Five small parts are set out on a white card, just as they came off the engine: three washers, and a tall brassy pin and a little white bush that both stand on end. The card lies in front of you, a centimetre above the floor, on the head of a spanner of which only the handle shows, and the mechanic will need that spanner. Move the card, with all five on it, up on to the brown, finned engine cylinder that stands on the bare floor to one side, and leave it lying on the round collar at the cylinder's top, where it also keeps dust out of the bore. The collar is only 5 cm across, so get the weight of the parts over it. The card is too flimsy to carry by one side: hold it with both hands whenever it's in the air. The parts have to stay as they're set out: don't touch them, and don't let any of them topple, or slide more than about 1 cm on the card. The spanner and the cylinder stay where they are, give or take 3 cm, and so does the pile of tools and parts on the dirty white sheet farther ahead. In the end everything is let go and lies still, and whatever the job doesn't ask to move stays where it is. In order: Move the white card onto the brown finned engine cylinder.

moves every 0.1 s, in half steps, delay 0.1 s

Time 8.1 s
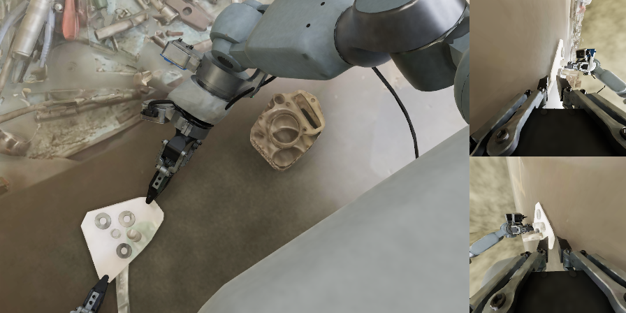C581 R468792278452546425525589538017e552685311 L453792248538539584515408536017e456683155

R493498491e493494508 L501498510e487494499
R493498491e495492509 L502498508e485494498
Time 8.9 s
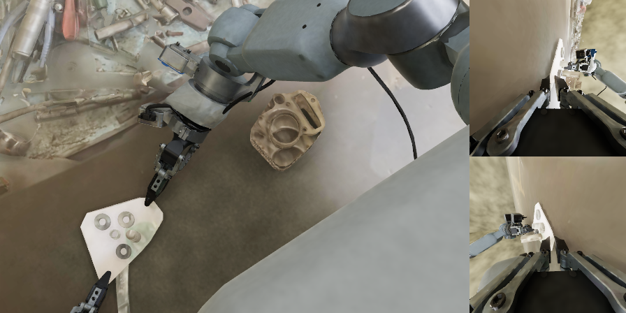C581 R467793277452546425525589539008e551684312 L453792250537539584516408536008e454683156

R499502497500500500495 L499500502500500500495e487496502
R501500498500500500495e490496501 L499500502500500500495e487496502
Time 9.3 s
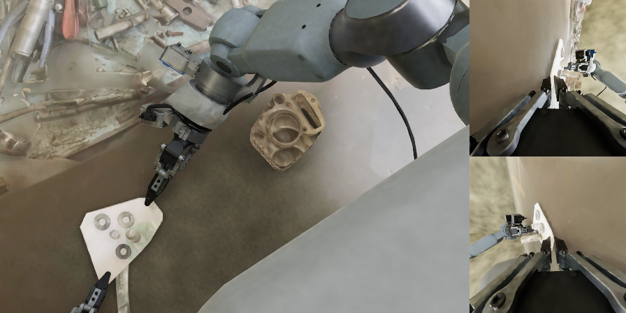C581 R467793276451546426525589538008e550684312 L453792250537539584515408536007e453682156

hold
R498500496
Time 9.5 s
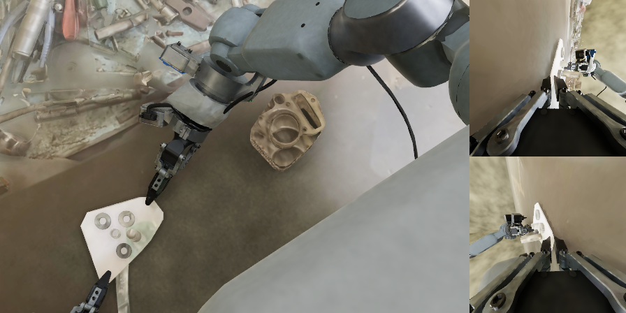C581 R467793277452546426525589539008e550684312 L453792250537539584515408536007e453682156

R498500496
R499500495
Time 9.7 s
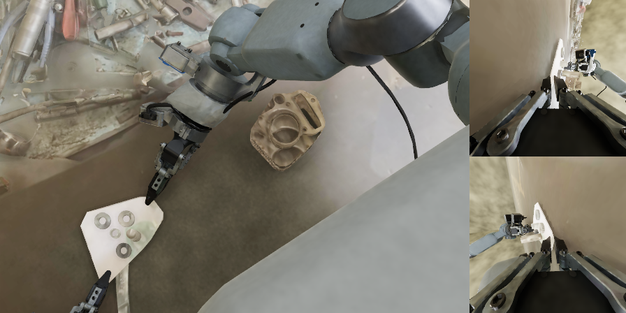C581 R467793277452546426525589539008e550684312 L453792250537539584515408536007e453682156

R500500496
R500500496
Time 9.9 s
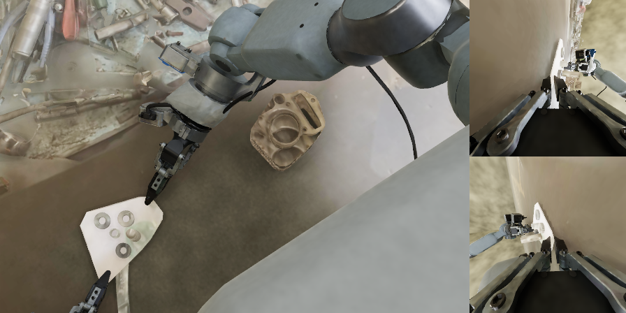C581 R467793277452546425525589539008e550684312 L453792250537539584516408536007e452682156

R500500496
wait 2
R499492497 L500492500
R499486497 L500486500
R498470496 L499470502
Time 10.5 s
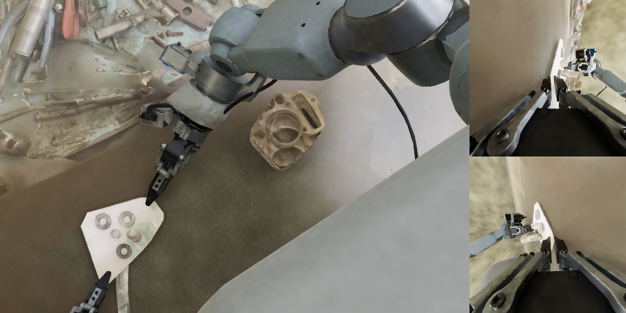C581 R467792276452546425525589539008e552683314 L454791250538539584516408536007e452681155

R497458498 L497458501
R502442501 L503444507
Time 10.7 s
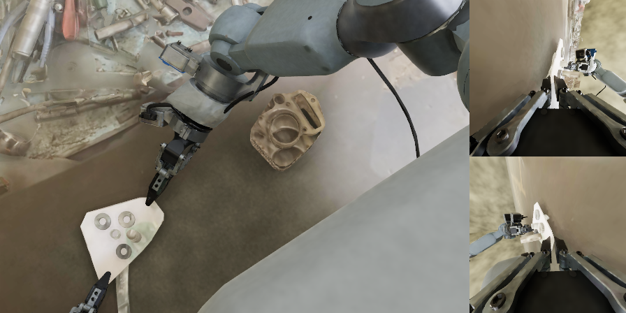C581 R467790276452546425526589539008e554682316 L454789250538539584515408536007e452680153

R509436505499502502500 L510438511
R525430513499504502500 L523432521502504501500
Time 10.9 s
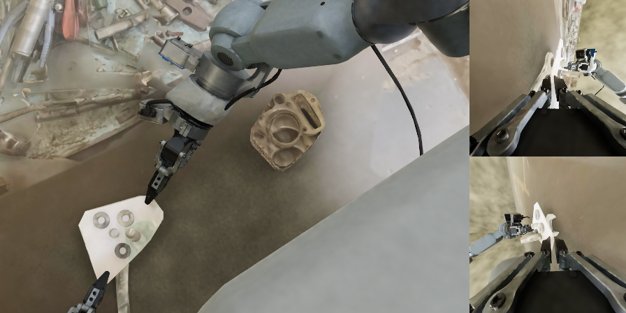C581 R469783277452546426526589539008e562678322 L455782251538539584515408536007e452675148

R535428519499506502500e568442557 L531430526502506501500e477456468
R549430527499508502500e574434556 L544432536502510501500e474462477
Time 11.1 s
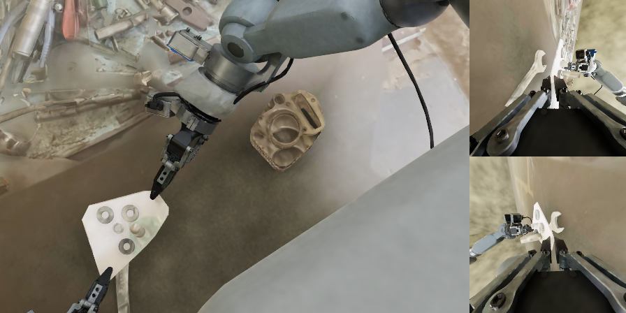C581 R472776280449546427527589537008e569673327 L457775254539539583516408536007e450671145

R564438529502506501500 L558438539500512500500
R569452530500508500500 L562452540501512498500
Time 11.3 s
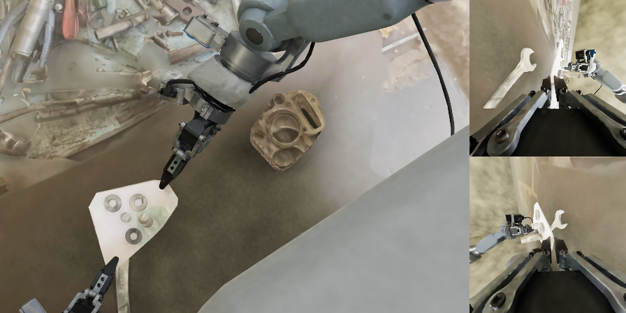C581 R476771282447546428527589537008e575668330 L461771256542539582518408535007e449669143

R560462529500510500500 L555462537503510499500
R550472525502508501500 L547472535502508501500
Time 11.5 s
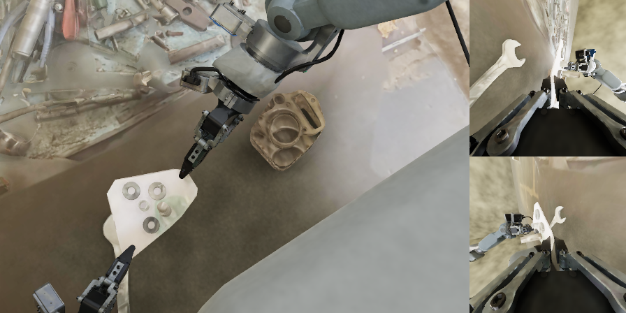C581 R485766285445546431529589536008e585663333 L469766261546539580519408534007e449668143

R554480530502508501500e545460515 L549480539500508500500e483504513
R558486532502510501500e542460511 L551486543500510500500e480512521
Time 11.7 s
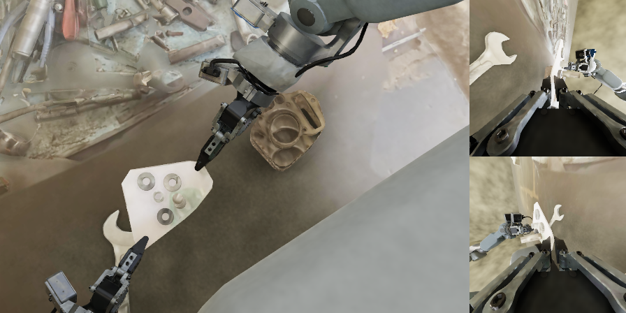C581 R490765289442546433530589535008e591659334 L473764264548539579520408534007e448669144

R559490531500510500500 L553490539503512499500
R559494531500510500500 L553494539503510499500
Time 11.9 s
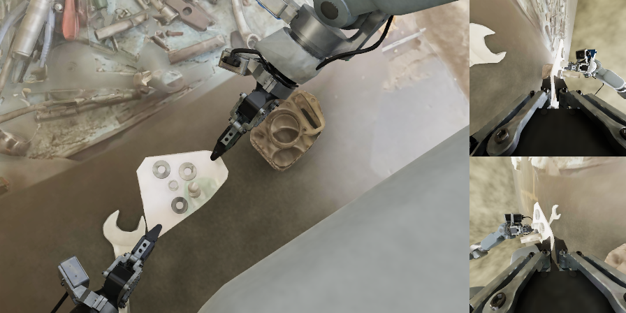C581 R495764291441547434531589535008e594656334 L477763267550539577521408533007e447670145

R561496534500510500500 L554498542501510498500
R560498532500510500500 L554498542501510498500e491524530
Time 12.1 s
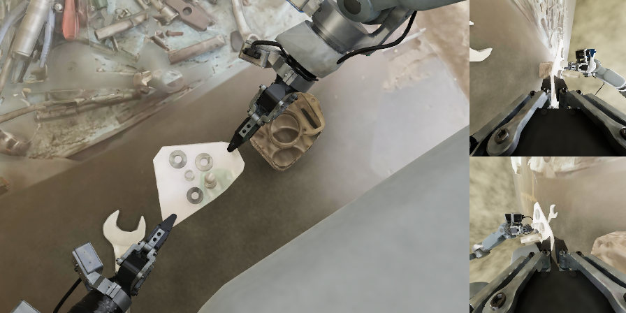C581 R501763294438547436532588534008e599654334 L483763271553538576522408531007e447673148

R559498531503510499500 L552500541502510501500e487524534
R560498532503510499500 L557500541503510499500
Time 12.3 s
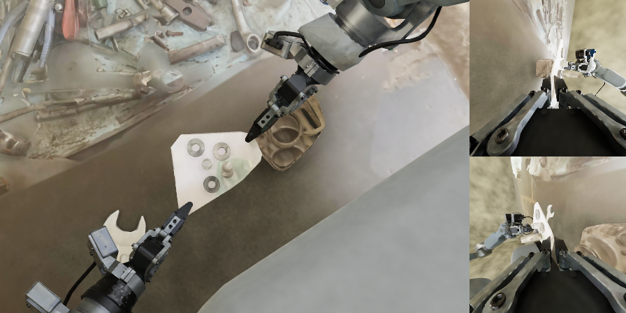C581 R509763298436547440534588533008e604651333 L489763276557538573523407530007e447676152

R555498529500510500500 L552500538503508499500
R555500529501510498500 L550500537501508498500
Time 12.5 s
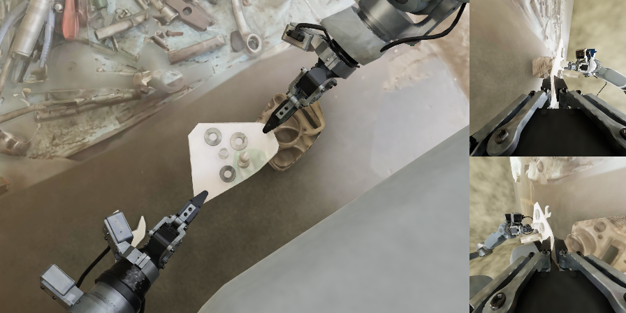C581 R514763301434548442535588532008e607649332 L493763279558537572524407529007e447678154

R560498532503510499500 L554500542501510498500e493526543
R546498525503508499500 L543498533503508499500e484518539
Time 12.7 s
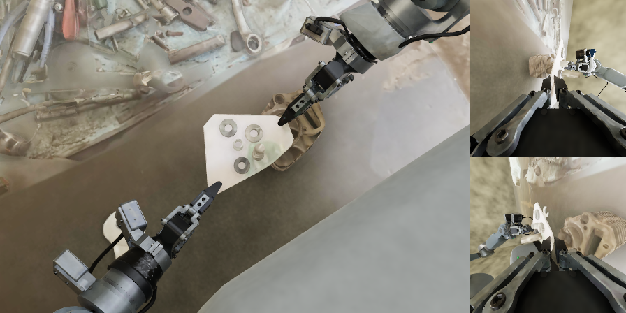C581 R521763305432549445537587532008e612647331 L500763284562537570524407527007e447681158

R540502522501508498500 L539504528503508499500
R540504522501508498500 L539508528501508498500
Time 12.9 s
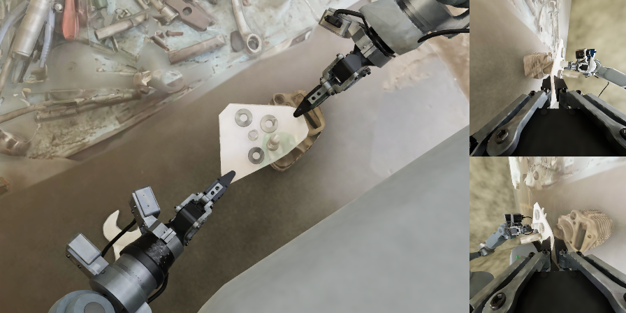C581 R525763307431549447538587531008e614645330 L503763287563536569525407526007e447683162

R534504518500506500500 L532504524501506498500
R525508513502504501500 L524508519501504498500
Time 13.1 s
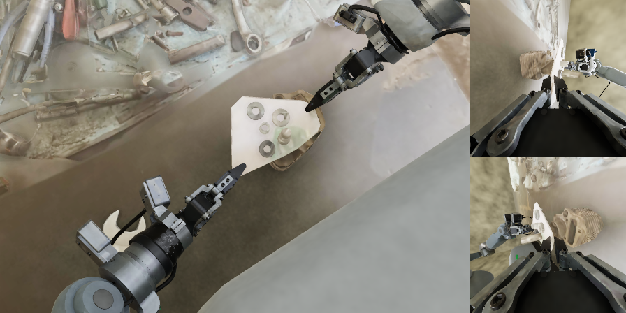C581 R529764309430550449539587530008e616645329 L507764289565535567525406525007e447685165

R523512512 L522512518e488510532
R520510510501504498500 L520512514501502498500e481506531
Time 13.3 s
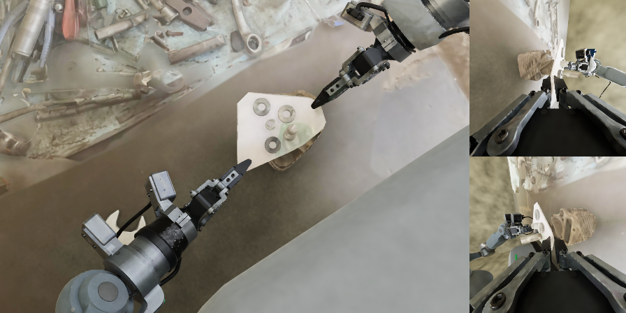C581 R531765310429550450539587531008e616645329 L509765291566535567525406524007e447686168

R509514505 L510514506
R503514502 L505516503
